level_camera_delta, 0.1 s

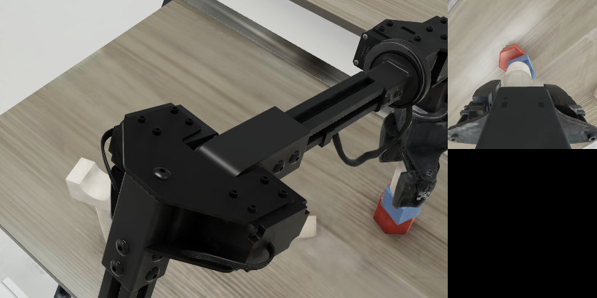R 168 493 386, -1 100 -2, 9 -1 -100, 47. Camera 595, 0 76 65, 100 0 0

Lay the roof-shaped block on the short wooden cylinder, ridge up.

R465497506503497499501
